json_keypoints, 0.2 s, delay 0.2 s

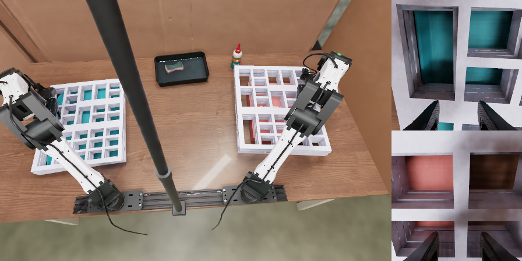R 346 -518 108, 6 1 -100, -9 -100 -1, 38. L 343 524 99, 6 1 -100, 10 -99 0, 35. Camera -162 -45 873, 47 -2 -88, -5 -100 -1
{"right": {"points": [339.2, -519.3, 227.4, 348.9, -489.4, 108.0, 343.9, -547.3, 107.3]}, "left": {"points": [335.4, 523.0, 218.4, 345.6, 496.7, 98.6, 340.0, 551.2, 98.7]}}

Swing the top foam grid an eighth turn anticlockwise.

{"right": {"points": [339.2, -519.6, 242.6, 348.2, -490.1, 123.0, 343.1, -548.5, 122.5]}, "left": {"points": [339.0, 521.5, 203.5, 348.4, 495.2, 83.7, 344.7, 549.5, 83.9]}}
